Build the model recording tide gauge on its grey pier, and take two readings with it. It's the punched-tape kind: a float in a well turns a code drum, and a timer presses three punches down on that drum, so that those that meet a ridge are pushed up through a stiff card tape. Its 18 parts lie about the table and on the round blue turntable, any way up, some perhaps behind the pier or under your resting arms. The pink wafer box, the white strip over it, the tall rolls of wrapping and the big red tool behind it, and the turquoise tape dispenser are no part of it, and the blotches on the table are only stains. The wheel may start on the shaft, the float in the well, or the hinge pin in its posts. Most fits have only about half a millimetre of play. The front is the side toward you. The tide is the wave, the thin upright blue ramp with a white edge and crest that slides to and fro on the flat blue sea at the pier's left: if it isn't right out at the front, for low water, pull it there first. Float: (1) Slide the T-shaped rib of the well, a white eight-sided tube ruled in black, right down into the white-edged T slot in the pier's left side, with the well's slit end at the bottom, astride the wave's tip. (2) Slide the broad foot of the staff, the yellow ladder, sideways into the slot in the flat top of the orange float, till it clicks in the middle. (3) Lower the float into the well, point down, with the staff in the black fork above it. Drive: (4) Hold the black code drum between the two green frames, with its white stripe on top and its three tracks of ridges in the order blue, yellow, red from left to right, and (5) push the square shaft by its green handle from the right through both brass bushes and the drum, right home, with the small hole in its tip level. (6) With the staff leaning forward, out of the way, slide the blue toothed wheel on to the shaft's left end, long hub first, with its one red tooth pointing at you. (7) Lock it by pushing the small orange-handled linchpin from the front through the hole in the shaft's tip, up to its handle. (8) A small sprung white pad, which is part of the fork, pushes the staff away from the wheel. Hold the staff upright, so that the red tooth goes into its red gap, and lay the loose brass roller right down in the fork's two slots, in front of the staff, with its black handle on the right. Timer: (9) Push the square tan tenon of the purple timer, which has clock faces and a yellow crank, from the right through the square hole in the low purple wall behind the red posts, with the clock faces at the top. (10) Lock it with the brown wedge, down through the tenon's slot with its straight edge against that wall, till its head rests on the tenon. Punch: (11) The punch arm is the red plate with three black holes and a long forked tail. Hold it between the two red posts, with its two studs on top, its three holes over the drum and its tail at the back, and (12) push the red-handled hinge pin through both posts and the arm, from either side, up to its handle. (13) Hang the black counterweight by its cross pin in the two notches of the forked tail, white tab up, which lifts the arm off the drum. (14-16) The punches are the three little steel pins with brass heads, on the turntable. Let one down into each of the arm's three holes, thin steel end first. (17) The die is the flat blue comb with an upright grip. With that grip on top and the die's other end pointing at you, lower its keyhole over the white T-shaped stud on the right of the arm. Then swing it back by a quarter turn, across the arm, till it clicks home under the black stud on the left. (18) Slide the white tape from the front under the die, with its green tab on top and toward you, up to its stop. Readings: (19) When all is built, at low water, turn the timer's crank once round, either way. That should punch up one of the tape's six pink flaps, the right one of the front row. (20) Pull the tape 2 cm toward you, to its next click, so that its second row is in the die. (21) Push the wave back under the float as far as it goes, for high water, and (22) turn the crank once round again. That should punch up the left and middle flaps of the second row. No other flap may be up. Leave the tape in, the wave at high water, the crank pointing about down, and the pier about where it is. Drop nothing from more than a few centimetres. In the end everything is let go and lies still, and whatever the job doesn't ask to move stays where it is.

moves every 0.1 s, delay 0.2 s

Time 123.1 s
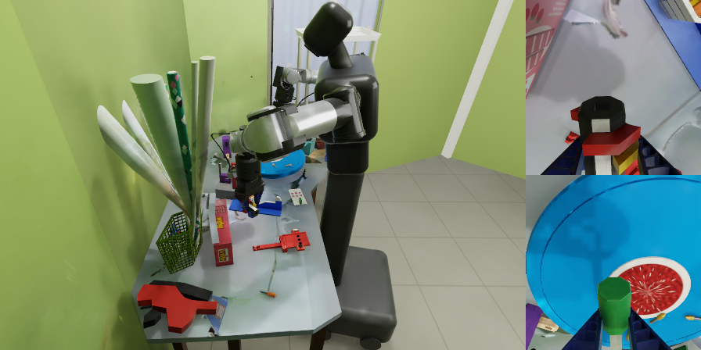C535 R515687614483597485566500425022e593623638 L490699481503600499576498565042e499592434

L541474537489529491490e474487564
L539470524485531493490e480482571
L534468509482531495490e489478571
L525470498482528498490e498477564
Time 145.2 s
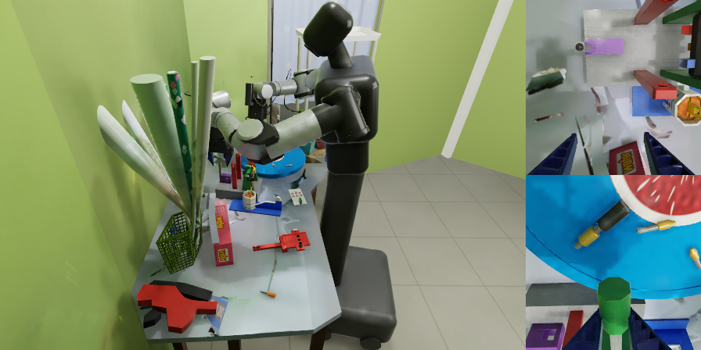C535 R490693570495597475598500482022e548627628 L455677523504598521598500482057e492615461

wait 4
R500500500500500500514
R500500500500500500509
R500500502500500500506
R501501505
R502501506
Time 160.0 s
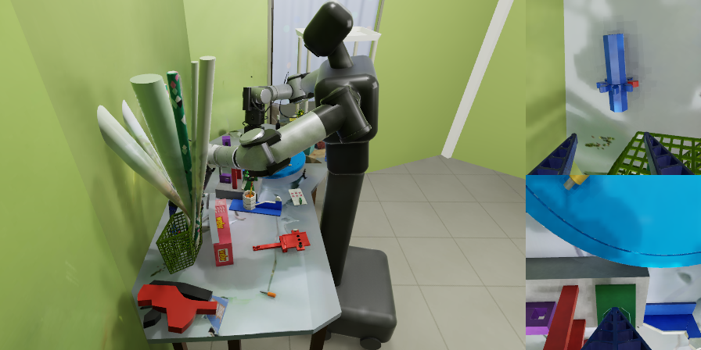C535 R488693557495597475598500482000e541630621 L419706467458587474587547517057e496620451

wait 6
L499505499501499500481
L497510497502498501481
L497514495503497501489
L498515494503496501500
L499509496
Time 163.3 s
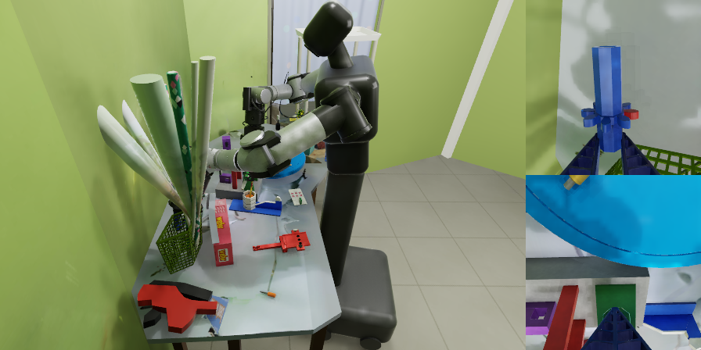C535 R488693557495597475598500482000e541630621 L419705468458588476585547524019e496619452

L505469518
L503482510
L500494504
hold
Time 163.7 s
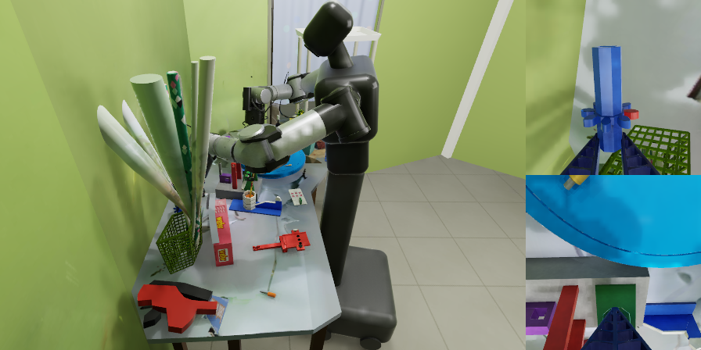C535 R488693557495597475598500482000e541630621 L420695473458588477585547524019e495615449

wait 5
L503498502501501499490e500498497
L511492508504503496490e501492488
L522483515508507493490e503485479
L531474521511511492490e506479471
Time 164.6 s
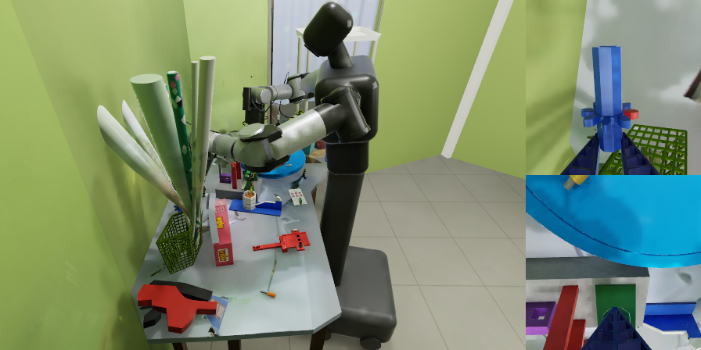C535 R488693557495597475598500482000e541630621 L423694474461590480587544524019e495613446

L540469523511513491490e509475469
L549468522510515490490e511474470
L549469518508515491490e512476474
L542475513506512493490e510481480
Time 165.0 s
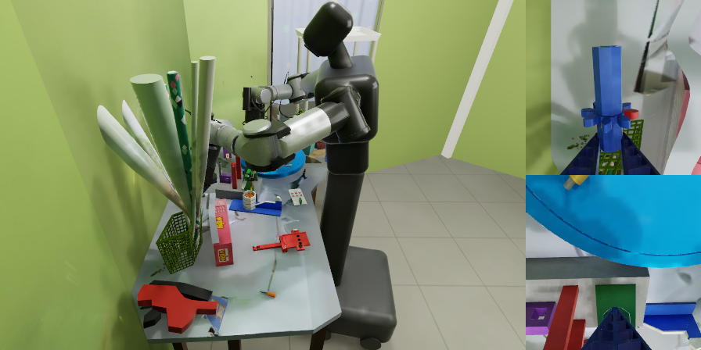C535 R488693557495597475598500482000e541630621 L440683482473596500595527514019e498605436

L527484508503508496490e507488489
L511493503501504498490e502495496
L502498502
hold
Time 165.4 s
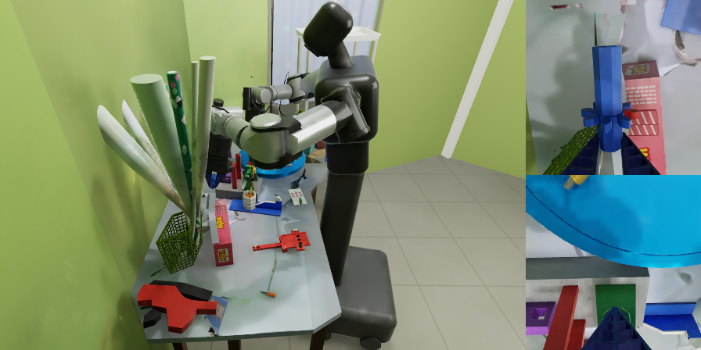C535 R488693557495597475598500482000e541630621 L452676485481598508598519503019e501599429

hold
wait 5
L511511496500504499490e505503493
L540536488501513496490e518509479
L567552482502519493490e528511469
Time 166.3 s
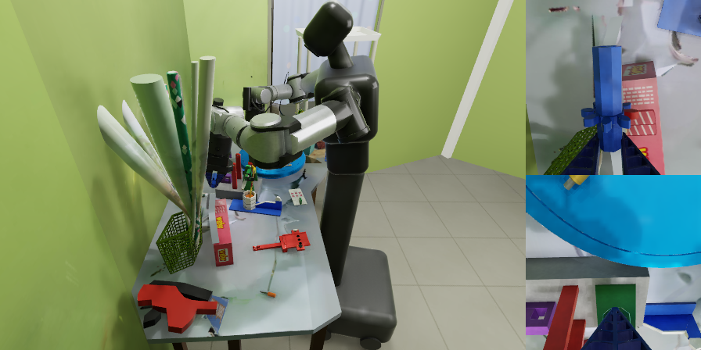C535 R488693557495597475598500482000e541630621 L453677486481598509598519501019e504599427

L565543486502516492490e525508475
L533519494501507495490e511503490
L508504499
hold
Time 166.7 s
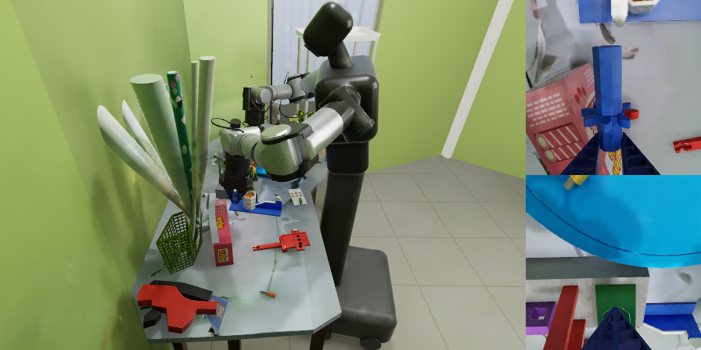C535 R488693557495597475598500482000e541630621 L474692481491599514598511481019e510602420

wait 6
L500500501
L500500502
L501501503
L501501504500500501490
L501501503
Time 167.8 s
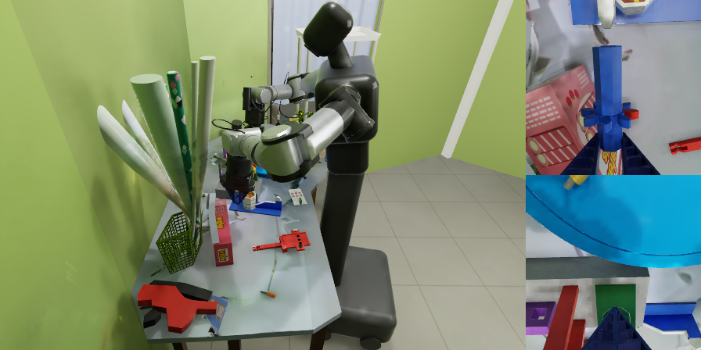C535 R488693557495597475598500482000e541630621 L474692481492599515598511482019e510602419

L502501503
L501501503
L501501503
L500500503
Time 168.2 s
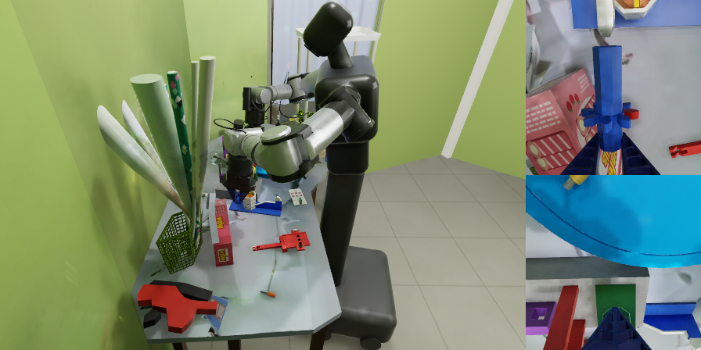C535 R488693557495597475598500482000e541630621 L474693482491598515598512482019e510602420

L500500502
L500500503
L500501503
L500501503
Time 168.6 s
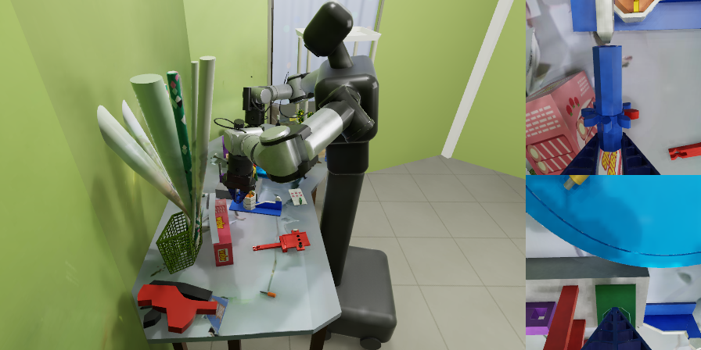C535 R488693557495597475598500482000e541630621 L474693483491598515598512482019e510603420

L501500503
L500500503
L500500503
L500500502
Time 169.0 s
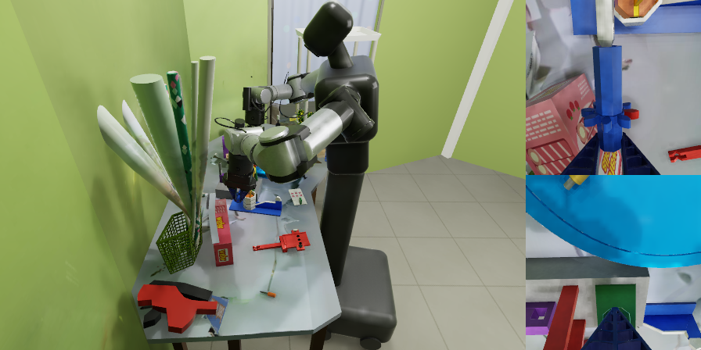C535 R488693557495597475598500482000e541630621 L475693485491598515598512482019e509603421

L500500503
L500501503
L500501503
L501500503
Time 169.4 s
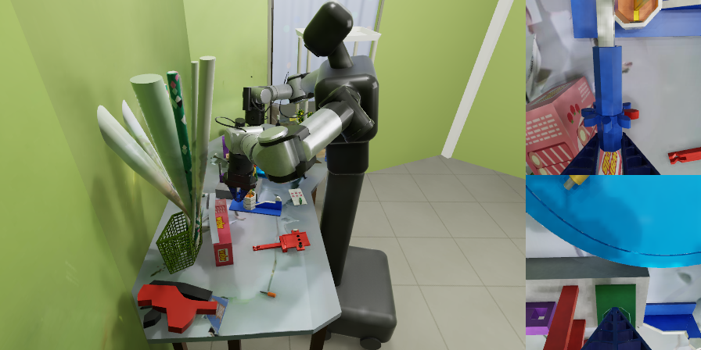C535 R488693557495597475598500482000e541630621 L475693486491598515598512482019e509604422

L501500502
hold
hold
hold
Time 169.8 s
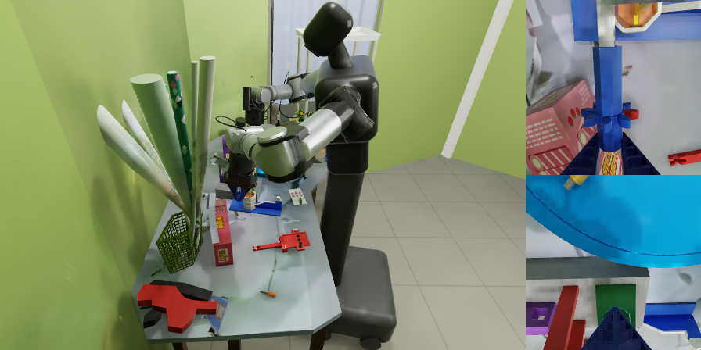C535 R488693557495597475598500482000e541630621 L475693486490598514598512482019e508604422

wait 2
L500500502
L500500503
L501501503
L501501503
L501500503
L500500503
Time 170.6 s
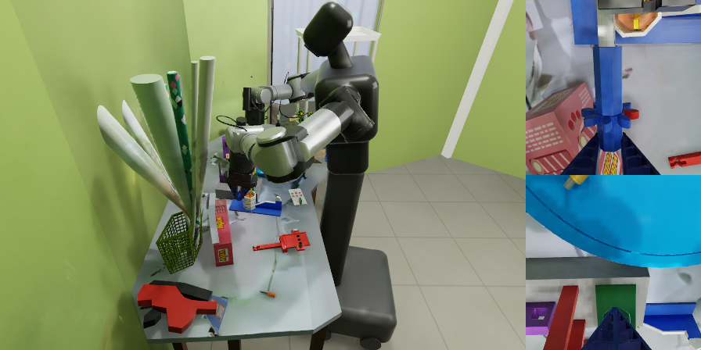C535 R488693557495597475598500482000e541630621 L475693488490598514598512482019e508605423

L500500503
L501500503
L501501503
L500500503
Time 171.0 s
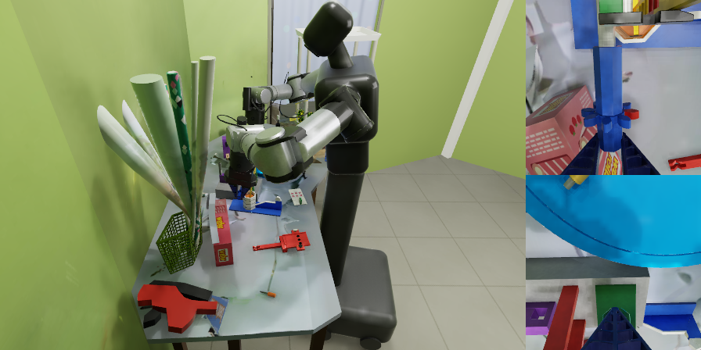C535 R488693557495597475598500482000e541630621 L475693489490598514598512482019e507605424

L500500503
L501500502
L501501502
L500500503
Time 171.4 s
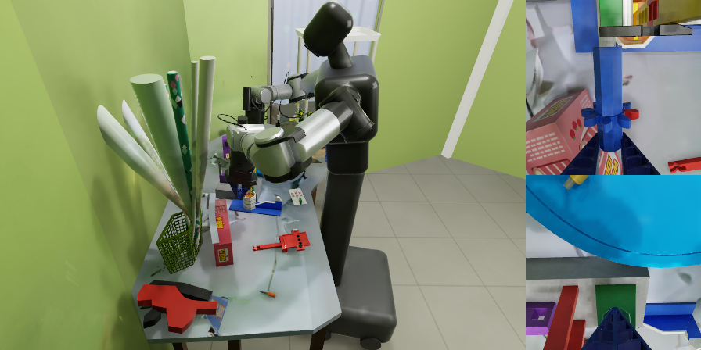C535 R488693557495597475598500482000e541630621 L476693490490598514598512481019e506606425

L501500504
L501500503
L500501503
L500500503
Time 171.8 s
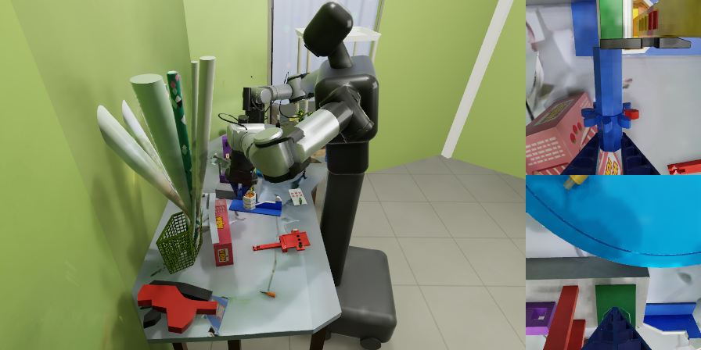C535 R488693557495597475598500482000e541630621 L476693492490598514597512481019e506606425

L501500502
L501500502
L501500503
L501500504
